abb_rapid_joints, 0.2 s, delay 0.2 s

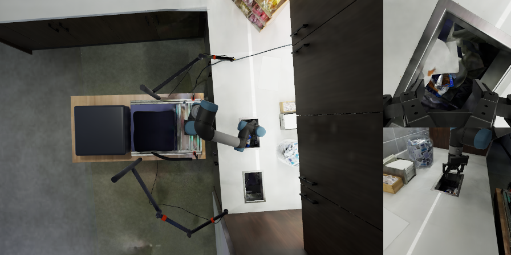R joints -199 -83 118 -125 -90 -141, 490 -29 67, -1 0 -100, 85 53 -1, 66. Camera -7 65 1994, 0 -3 -100, 100 -1 0
MoveAbsJ [-199.0,-82.9,117.8,-124.6,-90.3,-141.1], vmax, fine, tool0;
g_MoveTo 65.7;

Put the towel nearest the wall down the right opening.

MoveAbsJ [-196.4,-80.7,114.5,-123.6,-90.3,-142.1], vmax, fine, tool0;
g_MoveTo 65.8;
